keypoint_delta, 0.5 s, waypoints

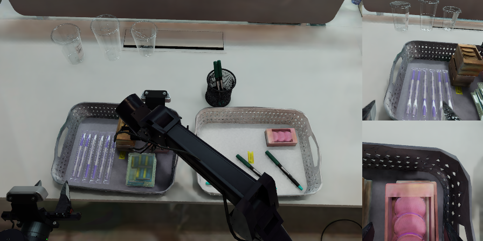R -57 774 408, 2 87 50, 100 0 -3, 61. L -292 710 222, 3 25 97, 100 -6 -2, 61. Camera 870, 1 87 49, 100 -1 0

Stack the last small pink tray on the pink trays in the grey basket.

R583465508526529455521486511 L500500500505500500496500500
